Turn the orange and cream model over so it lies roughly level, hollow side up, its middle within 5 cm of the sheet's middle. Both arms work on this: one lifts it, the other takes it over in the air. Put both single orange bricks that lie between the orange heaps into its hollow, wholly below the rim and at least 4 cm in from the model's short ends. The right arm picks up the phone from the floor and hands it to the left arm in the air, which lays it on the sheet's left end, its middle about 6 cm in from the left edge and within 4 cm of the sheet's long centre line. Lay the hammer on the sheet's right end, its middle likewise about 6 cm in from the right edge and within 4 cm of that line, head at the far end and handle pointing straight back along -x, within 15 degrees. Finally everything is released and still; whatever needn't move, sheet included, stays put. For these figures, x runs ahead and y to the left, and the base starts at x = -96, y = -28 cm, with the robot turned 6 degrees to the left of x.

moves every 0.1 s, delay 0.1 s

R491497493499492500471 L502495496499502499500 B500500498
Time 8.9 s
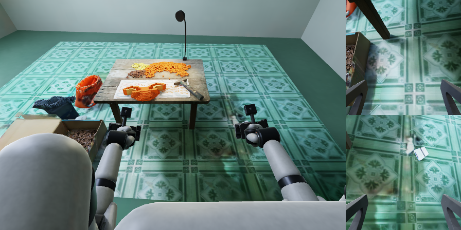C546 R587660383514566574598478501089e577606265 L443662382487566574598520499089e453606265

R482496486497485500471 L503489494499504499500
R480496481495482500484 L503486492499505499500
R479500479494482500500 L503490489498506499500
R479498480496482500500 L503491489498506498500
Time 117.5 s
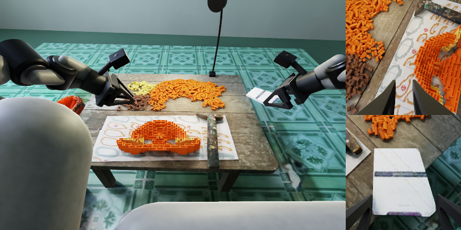C546 R572591356456581539568501574075e621554260 L468583348566571526538499407020e409519255

R466492499502487499490 L507500499501502498540
R467491500503488499490 L513500497501505497540
R467490500503488499490 L516501496501506497540
R463491499502486501490 L518503494500507496536e502505505
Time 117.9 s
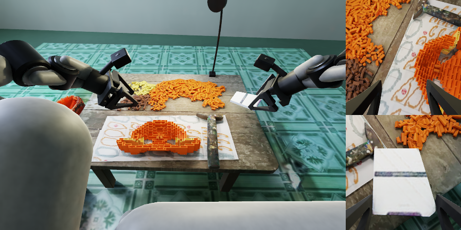C546 R559590354451582531554500584075e620549265 L471583348568569525534500406066e409520256

R462490500502486501490 L519501494500508496524e503504505
R463490500503487501490 L517493499502507497509
R464491500503487501490e491497517 L516485505505507497500
R464493499502487500490e490496519 L515498497501507496500
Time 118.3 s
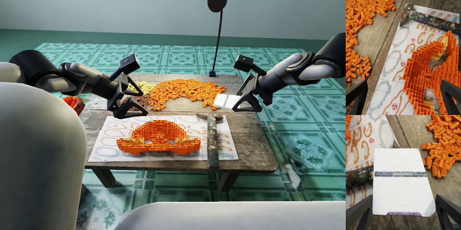C546 R543589351445581521535499594075e617549271 L479583345574565518524500403088e409523258

R465492500502488500490 L516501495500507496500
R464492501502488501490 L514502496500506497500
R463493500502487501490 L515501497501507497500
R466493500502488501490 L514501497501506497500
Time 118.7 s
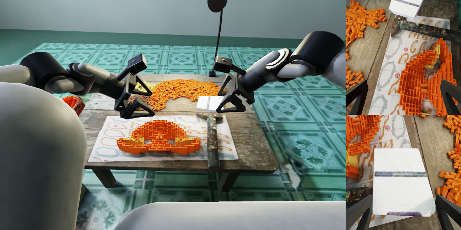C546 R529588350443581512518498598075e613549278 L485584344578561512515500401088e409527260

R477495500501492501490e491494513 L508501498500504497500
R482495502501494500490e492492512 L506501498499503498500
R484496503501495500490 L506501499500503499500
R482495502502494500490 L507501498500503498500
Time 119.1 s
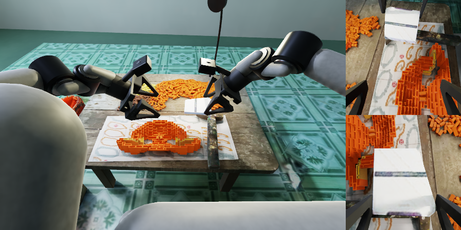C546 R521588348441581505507499600075e609548283 L489584343580559508510500400088e409530261

R485497500501494500490 L505501498499503498500
R488497501500496500490 L504501499
R490498502500497501490 L502500500
R491498502501497500490 L502500499500501500500
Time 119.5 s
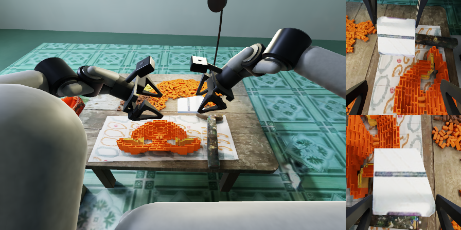C546 R516587348441580502501499600075e606548286 L491584342582557506507500400088e409532262

R492499501e496494505 L503500499500502499500
R491498501501497500490e496493505 L504501499
R492496503501497501490 L503500499
R495498503
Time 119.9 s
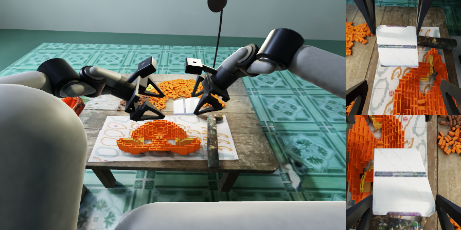C546 R513588347441581499497499600075e605547287 L492585342582557505505500400088e409532263

R498498502
R499499502
R499499502
hold
R499499502
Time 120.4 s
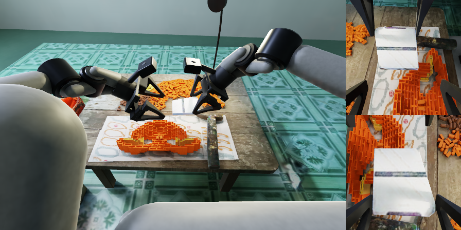C546 R513588347441581499497499600075e605547288 L492585342582557505505500400088e409533263

hold
hold
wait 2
L507503505500501501500
L513506509
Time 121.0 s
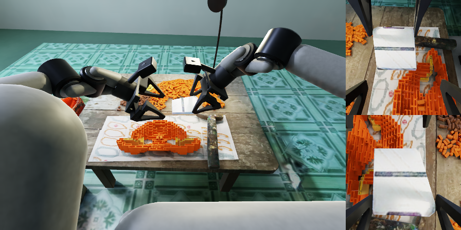C546 R513587348441581499496499600075e604547288 L492585343582557504505500400088e410534264

L516506509499501501500
L511503506
L509500503
L509499501
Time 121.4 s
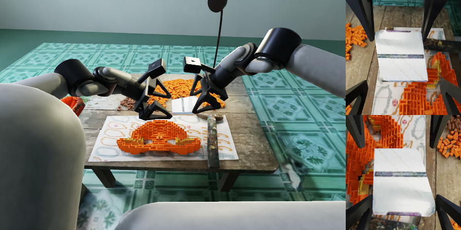C546 R513587348441581499496499600075e604547288 L497588345582558502504499400088e411540268

L509499501
L509498501
L507498500
L506498500
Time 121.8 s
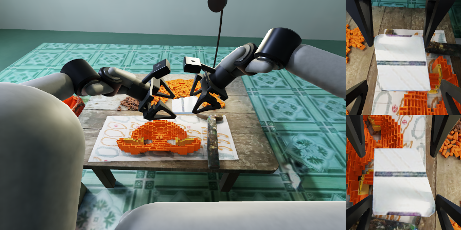C546 R513587348441581499496499600075e604547288 L500588345582558502504498400088e412542270

L507499501
L508498500
L505497500501500500460
L502498500501499500460
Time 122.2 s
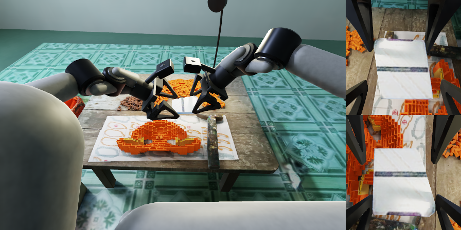C546 R513587348441581499496499600075e604547288 L502588346582558503504498400075e413543270

L501498500500500500465
L501497499500500500480
L501497499500500500480
L501497500500500500480
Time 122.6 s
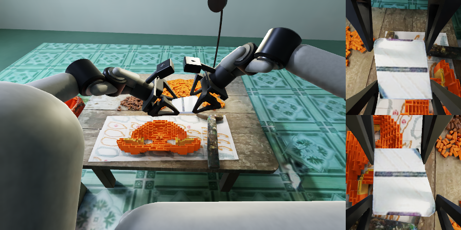C546 R513587348441581499496498600075e604547288 L502588346582558503505498400061e413543271

L501498500
L501498499
L501498500
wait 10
R500499499500500500517
R500499499500500500517
R500499500500501500515
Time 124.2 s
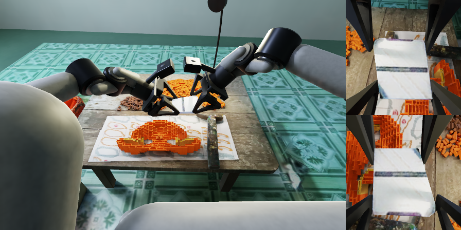C546 R513587348441581499497498600088e604547288 L502588346582558503505498400061e413543271

hold
hold
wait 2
R506491500
R512483500
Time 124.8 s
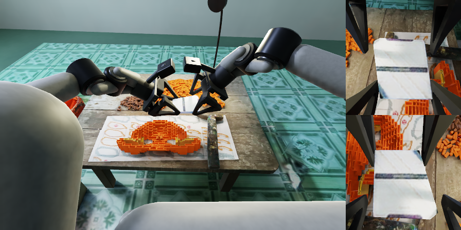C546 R512587347440580499496499600089e605546287 L503588346582558503505498400061e412542270

R515481502 L484501498
R514484501 L470502496501499500490
R511486499 L462504495
R510485499 L462506494499498500490
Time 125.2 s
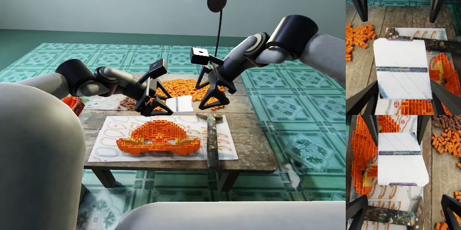C546 R518581348441581500498499600089e607543285 L494588345581558505505501400061e411538266

R510484500 L462506495
R511484499 L461505497499497500490
R511485499e505482493 L460505497499497500490
R511485499e505481493 L462504495
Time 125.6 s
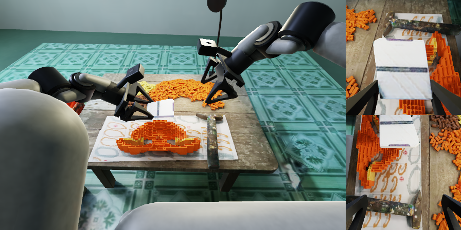C546 R521575348440580499497498600089e609539283 L480590343581558506507500400061e409531260

R512483502 L462504496500498499490
R509491502 L462504496
R505497501 L462505496499498500490
R502498501 L462506495
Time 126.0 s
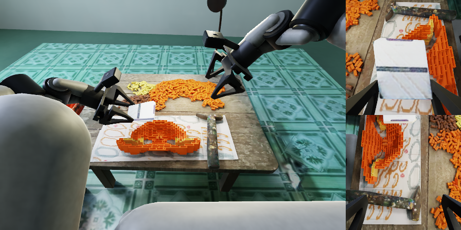C546 R524571347441581500497498600089e611535282 L465592341581558507509501400061e408526257

R502498501 L463506495499498499490
R502499501 L463508495
R502499501 L464510495500498499490
R502498501 L473519495
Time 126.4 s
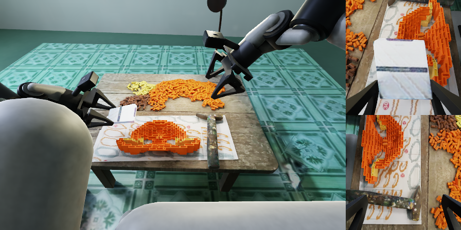C546 R524572347441581499497498600089e611535282 L450594340581557509510501401061e408525256

R502498501e500491498 L483525496
R501498501e500491498 L491523497
L498519497
L499516499
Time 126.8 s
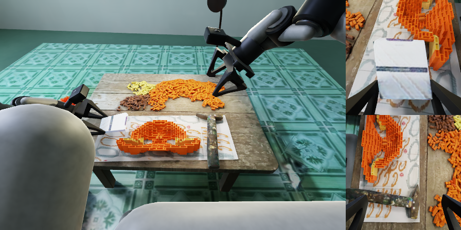C546 R524570348441581500496498600089e611533281 L445604338582557509512499401061e408530256

L499514501
L499511501
L499507501
L499506501
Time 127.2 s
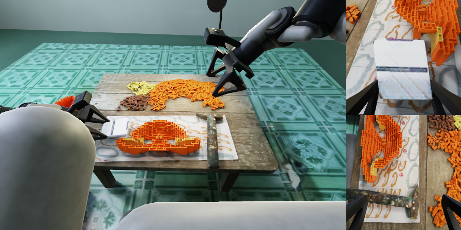C546 R524570348441581500497498600089e611533281 L445607338582557509511500401061e408533257

L498507501
L498508501
L498508501
Re500493499 L499507500
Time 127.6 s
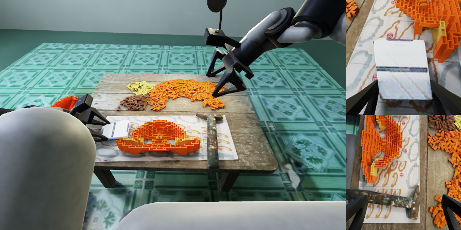C546 R524571348441580500497498600089e611533281 L445611338582557509511499401061e407535258

Re500493499 L499503501
R501497501
R500498500 L498500501
hold
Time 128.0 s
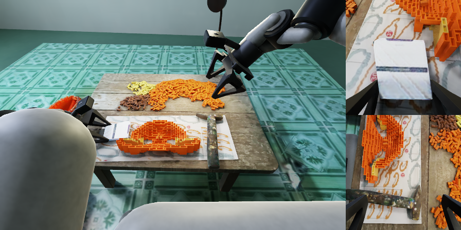C546 R524571347441581499497499600089e610532281 L445611338582557509511500401061e407537258

hold
hold
hold
hold
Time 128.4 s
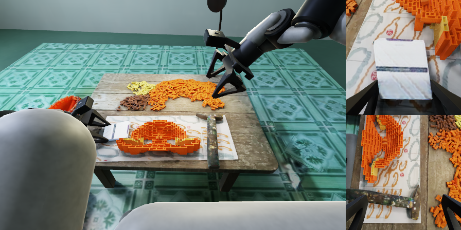C546 R524571348441581500497498600089e611532281 L445612339582557510511500401061e407537258

hold
L499500500
L498502500
L499502500499499500526
L500500499499499500526
L501499499499500500521
hold
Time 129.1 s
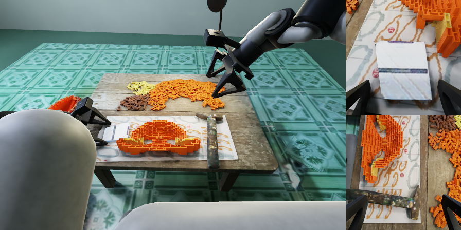C546 R524571348441581500497498600089e611532281 L444612339582557510512501401085e407537258

hold
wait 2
L500493499
L500485499
L501473499
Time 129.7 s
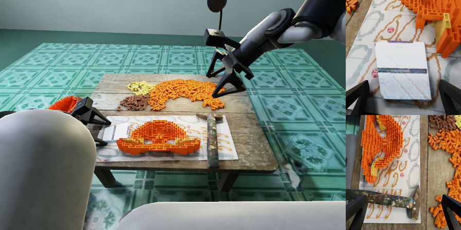C546 R524571348441581500497498600089e611532281 L444611338582557510512499401085e408535257

L500464501
L499461501
L499462500
L500463499
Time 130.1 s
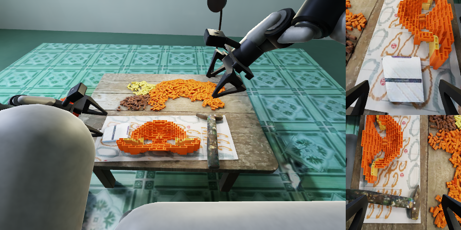C546 R524571348441581500497498600089e611532281 L444597339582557510512500401085e408526255

L501463499
L501477499
L501492499
hold
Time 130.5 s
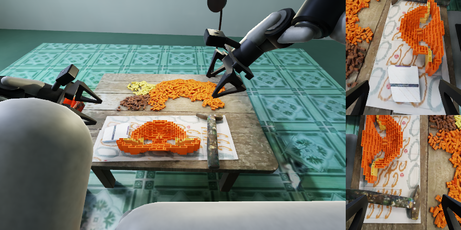C546 R524571348441581500497498600089e611532281 L444587339581558510512501401085e409519254

L502500499
L502499499
L502499499
L502499499
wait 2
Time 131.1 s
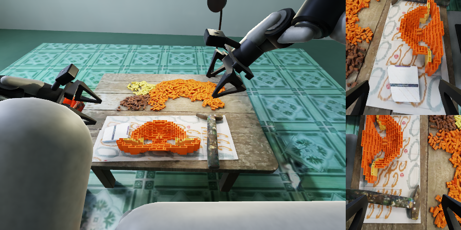C546 R524571348441581500497498600089e611532281 L444587339581557510512501401085e409519253

hold
hold
hold
hold
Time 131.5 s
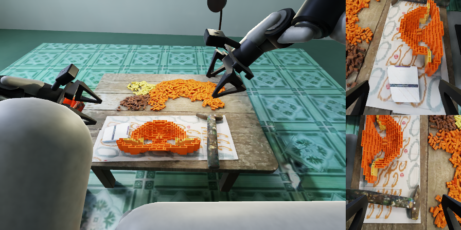C546 R524571348441581500497498600089e611532281 L444587339581557510512500401085e409519253

hold
hold
hold
hold
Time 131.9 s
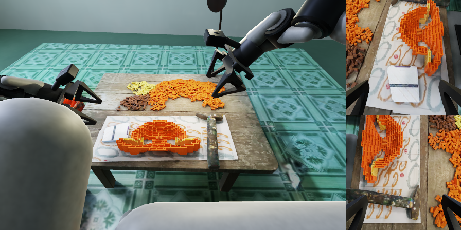C546 R524571348441581500497498600089e611532281 L444587339581557510512500401085e409519253

hold
hold
hold
hold
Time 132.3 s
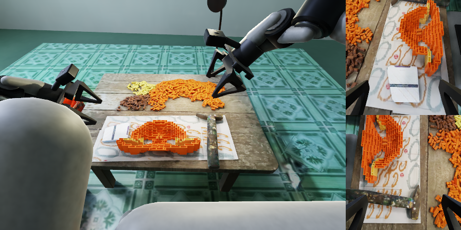C546 R524571348441581500497498600089e611532281 L444587339581557510512500401085e409519253

done
